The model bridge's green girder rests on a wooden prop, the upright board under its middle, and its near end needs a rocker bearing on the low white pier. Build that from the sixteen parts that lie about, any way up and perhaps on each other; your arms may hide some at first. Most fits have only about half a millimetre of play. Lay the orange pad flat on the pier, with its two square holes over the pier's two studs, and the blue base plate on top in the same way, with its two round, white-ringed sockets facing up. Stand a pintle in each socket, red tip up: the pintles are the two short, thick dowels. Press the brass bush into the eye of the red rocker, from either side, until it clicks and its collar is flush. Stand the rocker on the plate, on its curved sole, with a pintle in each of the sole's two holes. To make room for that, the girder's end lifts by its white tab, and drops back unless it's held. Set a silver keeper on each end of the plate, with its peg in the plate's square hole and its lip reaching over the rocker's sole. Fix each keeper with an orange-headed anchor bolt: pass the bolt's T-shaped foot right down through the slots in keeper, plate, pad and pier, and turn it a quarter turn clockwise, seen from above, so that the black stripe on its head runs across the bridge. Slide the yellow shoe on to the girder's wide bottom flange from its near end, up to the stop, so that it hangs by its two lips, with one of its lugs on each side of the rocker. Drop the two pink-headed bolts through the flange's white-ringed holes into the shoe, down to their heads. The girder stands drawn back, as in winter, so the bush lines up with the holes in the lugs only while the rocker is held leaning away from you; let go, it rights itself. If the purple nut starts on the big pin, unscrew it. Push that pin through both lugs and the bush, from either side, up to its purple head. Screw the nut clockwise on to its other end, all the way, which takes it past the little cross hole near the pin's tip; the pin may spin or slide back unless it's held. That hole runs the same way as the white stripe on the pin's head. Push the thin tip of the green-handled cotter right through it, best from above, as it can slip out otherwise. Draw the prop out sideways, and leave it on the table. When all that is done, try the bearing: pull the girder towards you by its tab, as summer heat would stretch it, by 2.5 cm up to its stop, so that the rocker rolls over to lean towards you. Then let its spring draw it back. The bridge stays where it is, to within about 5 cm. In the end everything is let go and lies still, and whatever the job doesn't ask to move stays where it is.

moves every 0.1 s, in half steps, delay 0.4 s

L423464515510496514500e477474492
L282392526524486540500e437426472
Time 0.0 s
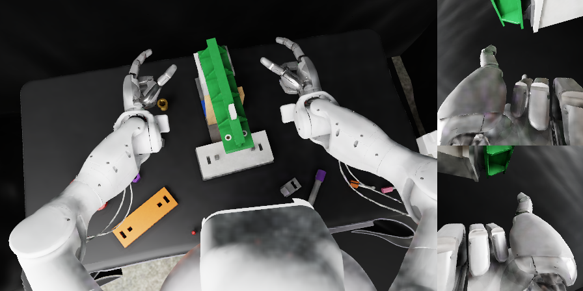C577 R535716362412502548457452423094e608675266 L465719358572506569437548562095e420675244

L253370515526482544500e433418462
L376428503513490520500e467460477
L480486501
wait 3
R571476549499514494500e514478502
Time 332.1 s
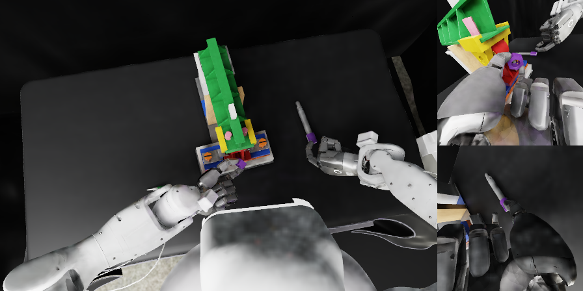C577 R575761316476553581596500528028e631675236 L514739294579484559541586470029e415689222

R495516509
R493514509
R497518510
R495514505
R495512505
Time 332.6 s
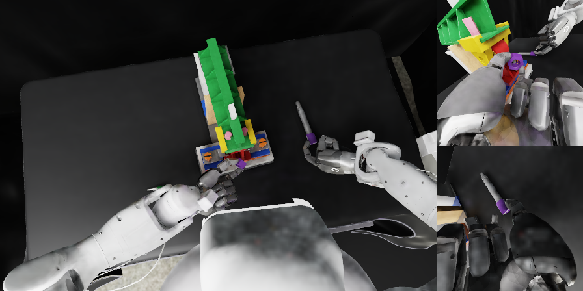C577 R575765318476554581596500528037e629679238 L514739294579484559541586470029e415689222

R497512508
R495510507
R495508505
R498504502500500500474
R498502500500500500474
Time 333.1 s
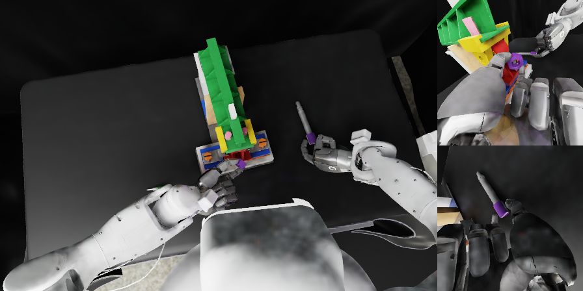C577 R575769320476554581596500528037e626682239 L514739294579484559541586470029e415689222

R500500500500500500493
R500500500500500500495
R500500500500500500495
R500500500500500500495
R500490500500500500505
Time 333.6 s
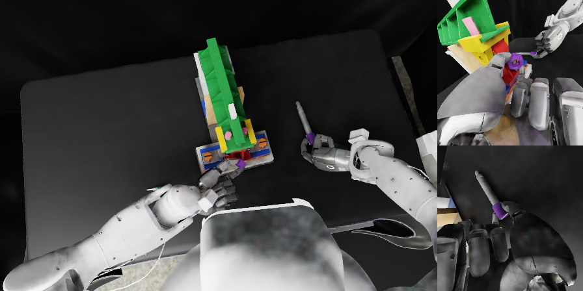C577 R574771321476553581596501528022e625683240 L514739294579484559541586470029e415689222

R500478500
R502472502
R502472502
R502470502
R502480502
R502494502
hold
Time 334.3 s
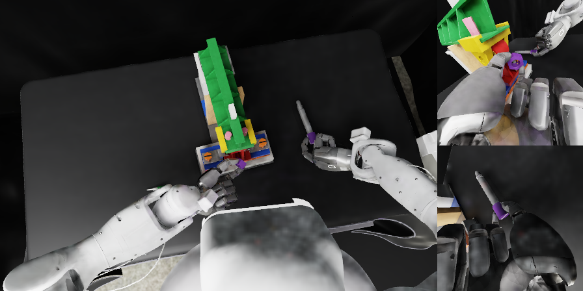C577 R574767320476554581596501529022e627681240 L514739294579484559541586470029e415689222

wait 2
Re500500500
R501500504505498497500e500502500
R503502507507496493500e498502500
R503504505509496491500e498504498
R505504507512496488500e498504498
R506504511515494484500e498506498
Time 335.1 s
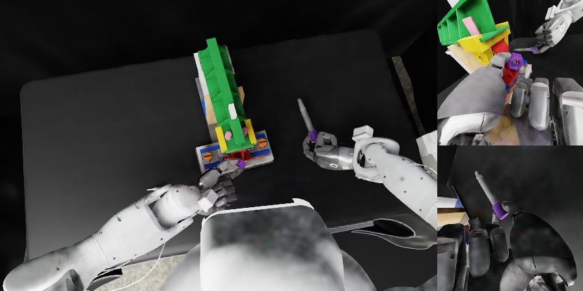C577 R574764321476554581596500528022e628679239 L514739294579484559541586470029e415689222

R508504513517492480500e496508497
R508504515519492481500e497508495
R507502517521492479500e497510495
R509498520526490476500e497510495
R509494522528488474500e497510493
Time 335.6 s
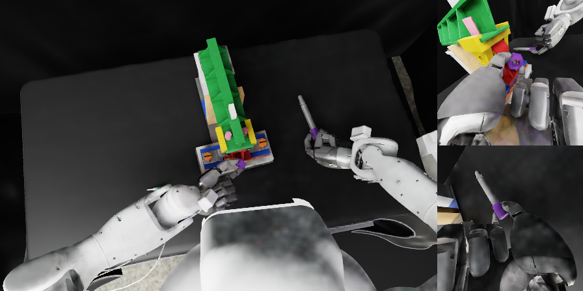C577 R576764323478547585594487532022e628680239 L514739294579484559541586470029e415689222

R507490523530488474500e495512493
R504486525532488475500e495512493
R504482525534488475500e495512493
R502476525536488475500e495512493
R498472524536486473500e495512491
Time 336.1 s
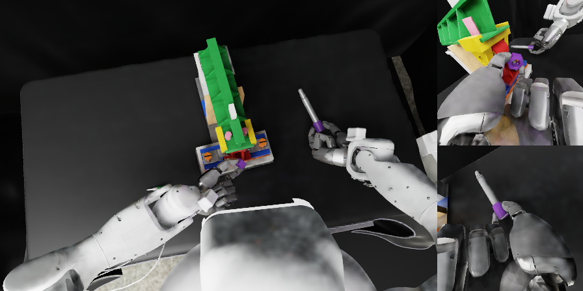C577 R578763329478529593583455534022e627682237 L514739294579484559541586470029e415689222

R495468521538484473500e493514491
R491466519538484473500e493514491
R488464514540484474500e493512491
R484460510540484476500e494512489
R481460505540482476500e494512489
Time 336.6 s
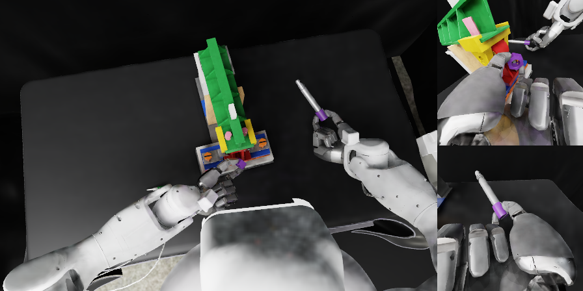C577 R579757336469503595564426523022e625686235 L514739294579484559541586470029e415689222

R478462501540480478500e494512489
R474464496538480477500e494512489
R473464490536480477500e494512487
R472468484536480479500e494512487
R471472479535480481500e494510489
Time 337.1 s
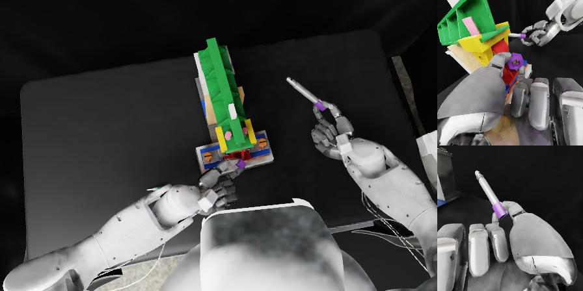C577 R575746339451477584541409499022e624689232 L514739294579484559541586470029e415689222

R471476477531478480500e494510489
R471480475529480482500e494510489
R472486471527480482500e496510489
R474490472525480484500e496508489
R478492470522480485500e495508491
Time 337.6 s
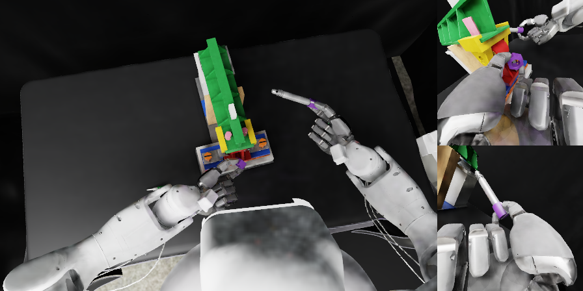C577 R568738336432464564526407475022e622692229 L514739294579484559541586470029e415689222

R480496471520482485500e496506489
R482500473518484487500e495506491
R484500475516486488500e497506491
R487502478514488490500e497504493
R489502480509490491500e497504493
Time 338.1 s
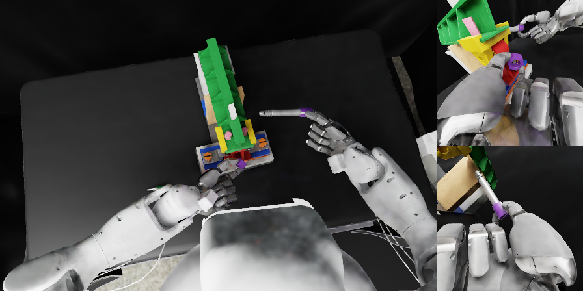C577 R560734328414465537517412455022e621694226 L514739294579484559541586470029e415689222

R492502485507492493500e499504496
R494502489505492497500e498502498
R497500493e498502500
Re500500498
hold
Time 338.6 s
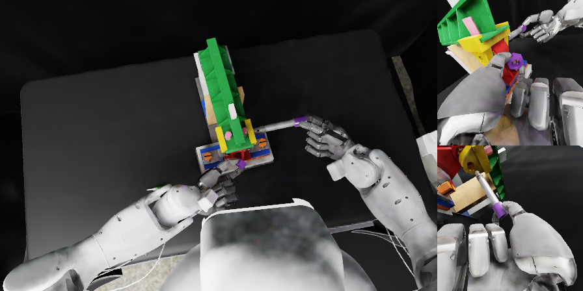C577 R556734322407470522514417446022e620696224 L514739294579484559541586470029e415689222

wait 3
L499500504
L497500506
L497500506
L499498508
L499498508
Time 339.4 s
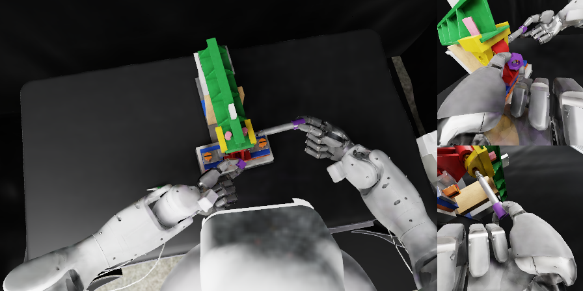C577 R556734320406471519515417446022e620696224 L514739294579484559541586470029e415689222

L499500506
L499500504
L499498506
L499498506
L499500506
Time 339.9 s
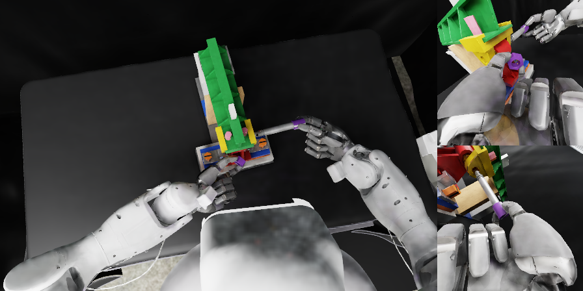C577 R556734320406471519515417445022e620696224 L514739296579484559541586470029e415689223

L497500506
L497500506
L499500506502502500500
L499498506
L499498504
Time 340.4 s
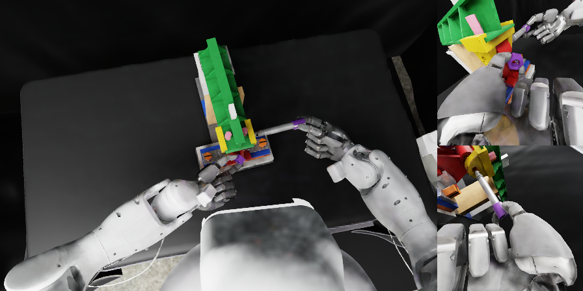C577 R556734320406471519515417445022e620696224 L513739297579484559541586469029e415689224

hold
hold
hold
hold
R494498499
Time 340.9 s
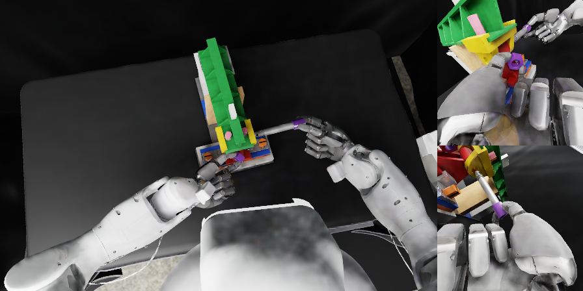C577 R556734320406471519515417445022e620696224 L513739298579484559540586470029e415688225

R488498498
R490498498
R490500498
R490500498
R490500498
R490500497
R490500497
R492502499
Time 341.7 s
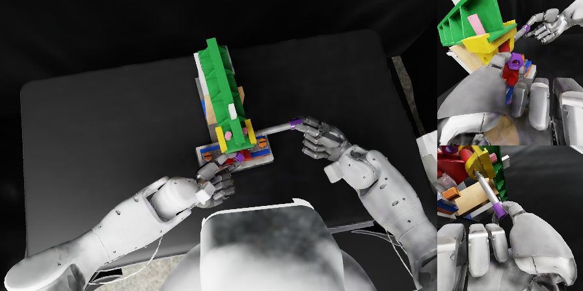C577 R554734320406471519514418445022e620696224 L513739298579483559540586470029e415688225

R492500499
R496500499
R496500499
R492500499
R492500497
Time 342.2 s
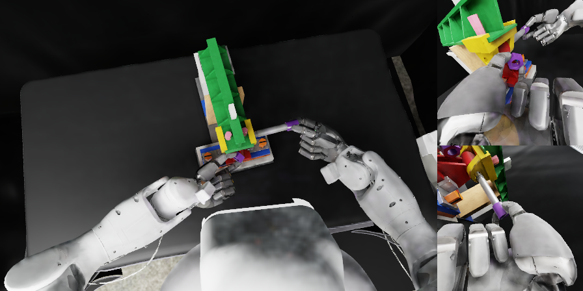C577 R551734319406471519514417445022e619697224 L513739298579483559540586470029e415688225

R494500497490500497500
R494500499479500493500
R496500499473500492500
R496500497473500494500
R496498497475500494500
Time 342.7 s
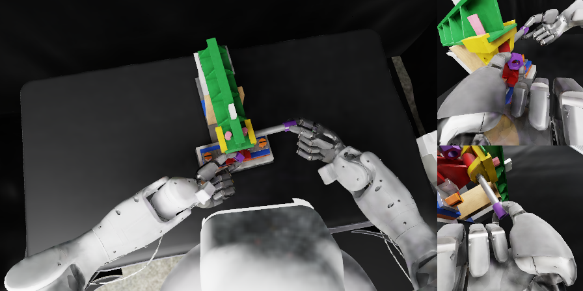C577 R549734319406472520514417447022e619697223 L513739298579483559540586470029e415688225

R494498499475500492500
R496500499484498496500
hold
Re507490507
Re507490507
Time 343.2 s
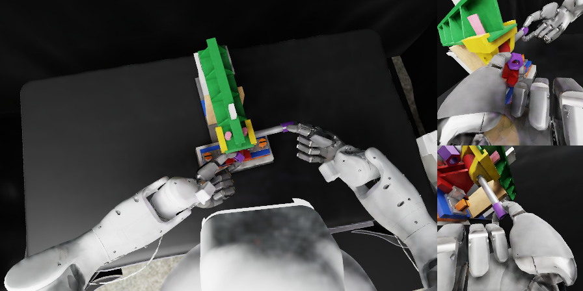C577 R548734319405484525508405468022e623693224 L513739298579483559540586470029e415688225

hold
hold
hold
hold
hold
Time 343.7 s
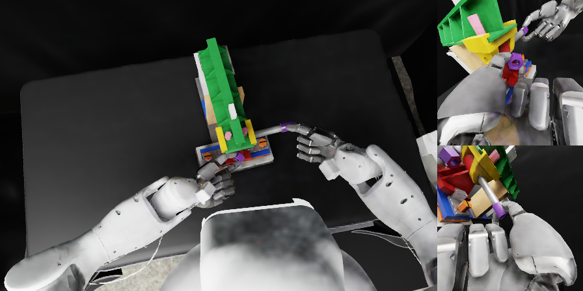C577 R548734319404486525507404472022e624691225 L513739298579483559540586470029e415688225

hold
hold
R494498499
R490500498
R490500500
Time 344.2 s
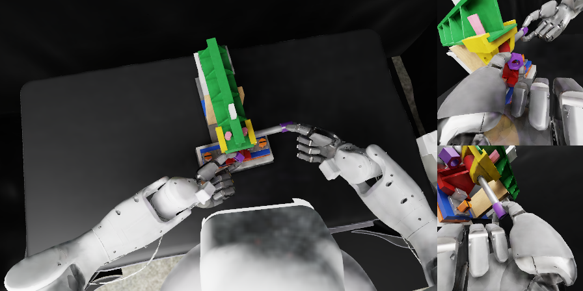C577 R548734319404486525507404473022e624691225 L513739298579483559540586470029e415688225

R492500501512502502500
R494500499523502506500
R494502497521500507500e494508501
R494500497516500504500e495504503
R496498499508500501500
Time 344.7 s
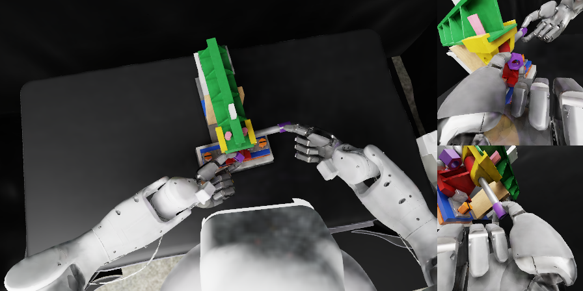C577 R546734318404485525507405471022e623692225 L513739298579483559540586470029e415688225

R496500499
R496500499488500496500
R494500499477500494500
R496500499475500494500
R496498499475500492500
